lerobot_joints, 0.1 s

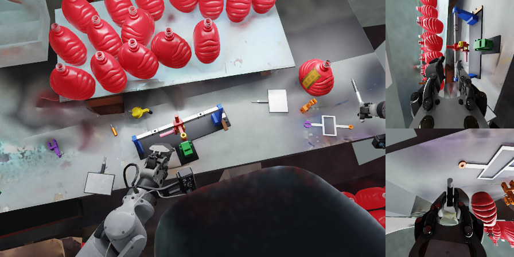R joints -74 -28 83 -61 153 9 -56, 394 -633 56, 34 -5 -94, 22 97 3, 17. L joints 84 -52 -50 -125 129 -19 -24, 389 52 207, 76 -53 -38, -48 -4 -88, 24. Camera 163 35 1042, 31 -8 -95, -26 -97 0
{"right_j1.pos": -73.6, "right_j2.pos": -28.3, "right_j3.pos": 82.9, "right_j4.pos": -60.6, "right_j5.pos": 152.9, "right_j6.pos": 8.5, "right_j7.pos": -56.3, "right_grip.pos": 14, "left_j1.pos": 84.3, "left_j2.pos": -52.0, "left_j3.pos": -49.9, "left_j4.pos": -125.5, "left_j5.pos": 129.3, "left_j6.pos": -19.5, "left_j7.pos": -24.1, "left_grip.pos": 20}

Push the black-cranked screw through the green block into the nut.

{"right_j1.pos": -84.3, "right_j2.pos": -26.7, "right_j3.pos": 89.8, "right_j4.pos": -67.3, "right_j5.pos": 154.8, "right_j6.pos": 6.7, "right_j7.pos": -55.8, "right_grip.pos": 0, "left_j1.pos": 84.3, "left_j2.pos": -52.0, "left_j3.pos": -49.9, "left_j4.pos": -125.5, "left_j5.pos": 129.3, "left_j6.pos": -19.5, "left_j7.pos": -24.1, "left_grip.pos": 21}
